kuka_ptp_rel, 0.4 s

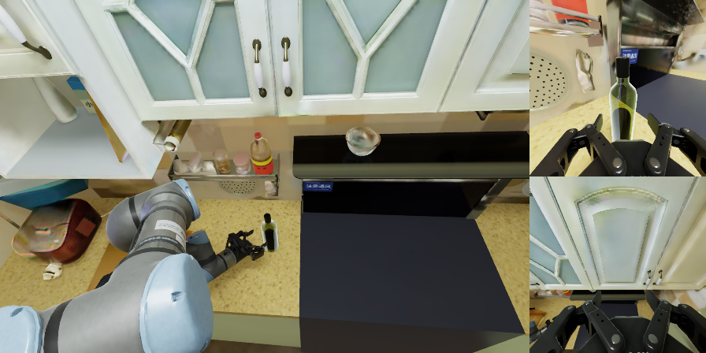R joints -117 -60 -128 -29 113 -17, 370 -528 1194, 84 1 -55, 1 -100 0, 87. L joints -62 -213 -44 -146 -29 -140, 584 198 169, 72 -60 -34, -64 -77 0, 87. Camera -2 -1 1292, 64 14 -76, 9 -99 -11

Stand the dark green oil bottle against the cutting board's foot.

L: PTP_REL {A1 -2.59, A2 -1.51, A3 4.03, A4 0.22, A5 -1.97, A6 -3.21}
L: GRIP(87.2)
